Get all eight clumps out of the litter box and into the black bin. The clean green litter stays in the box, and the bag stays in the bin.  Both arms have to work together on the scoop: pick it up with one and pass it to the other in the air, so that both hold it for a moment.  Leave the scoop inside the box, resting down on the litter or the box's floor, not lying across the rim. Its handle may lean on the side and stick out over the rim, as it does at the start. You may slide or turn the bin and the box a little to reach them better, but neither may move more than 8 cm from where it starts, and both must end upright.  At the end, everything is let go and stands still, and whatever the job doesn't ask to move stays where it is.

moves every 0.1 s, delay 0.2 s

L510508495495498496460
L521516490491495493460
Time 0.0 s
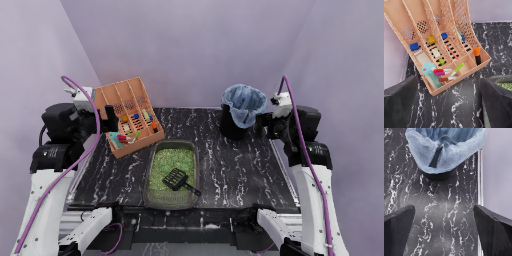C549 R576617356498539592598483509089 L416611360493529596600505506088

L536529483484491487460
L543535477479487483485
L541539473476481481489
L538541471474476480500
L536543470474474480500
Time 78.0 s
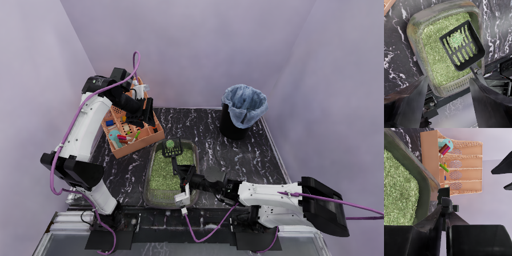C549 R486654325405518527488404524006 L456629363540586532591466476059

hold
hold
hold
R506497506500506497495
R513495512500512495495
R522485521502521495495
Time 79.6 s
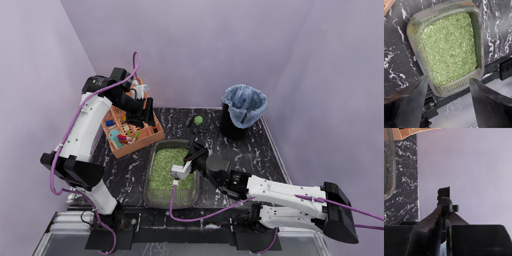C549 R503632345436513576498401516006 L456629363540586532591466476059

R544470554499529499495
R548472556496525501495
R548475556495522502495
R548481554492516504495
R545485554490511506495
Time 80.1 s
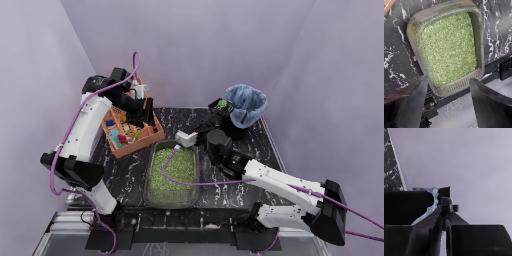C549 R519618366468510594505401512006 L456629363540586532591466476059

R543490552488505508495
R540493552487502509495
R538496551486499511495
R535498551485497512495
R531504549484497516495
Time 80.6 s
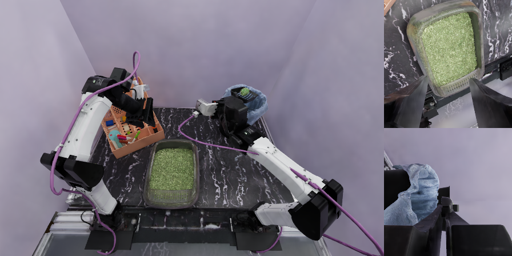C549 R542609387485514598516403516006 L456629363540586532591466476059

R529509548482497520495
R519522539481498524495
R512532531480499526495
R507543522479501527495
R505544518478502528495
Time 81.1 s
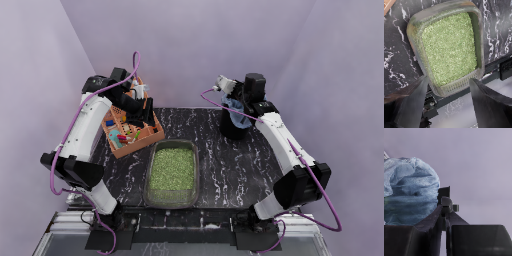C549 R558607406484524596535411528006 L456629363540586532591466476059

R507540515479505528495
R508536513480507528495
R508530511481509528495
R507526510481509528495
R507520509482510527495
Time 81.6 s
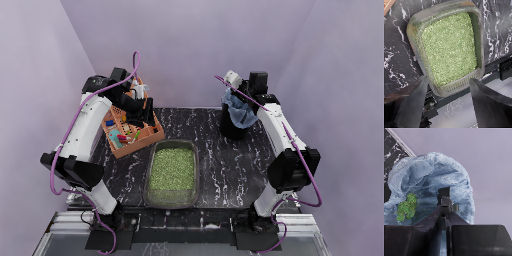C549 R563620413480539590560432543006 L456629363540586532591466476059

R507517507483510526495
R507515505483510525495
R507514504483509525495
R507511505484509525495
R506511506485508524495
